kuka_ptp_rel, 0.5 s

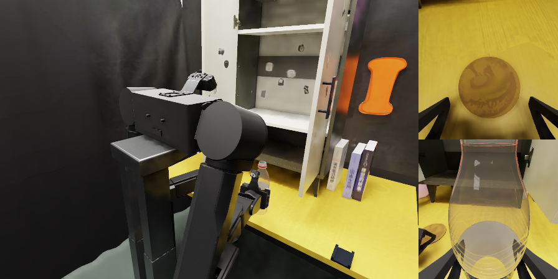R joints 21 3 19 -115 5 -4 12, 446 -82 166, 96 24 -14, 24 -97 1, 59. L joints -5 -2 -11 97 1 10 -45, 518 162 37, 73 -1 -69, -2 -100 0, 99. Torso joints 40. Base. Camera -249 -508 663, 65 68 -34, 72 -69 0

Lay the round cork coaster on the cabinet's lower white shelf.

R: PTP_REL {A1 0.08, A2 -0.20, A3 -0.14, A4 -0.10, A5 0.12, A6 0.00, A7 0.00}
R: GRIP(47.9)
L: PTP_REL {A1 0.50, A2 0.00, A3 -0.14, A4 -1.63, A5 0.36, A6 0.08, A7 1.42}
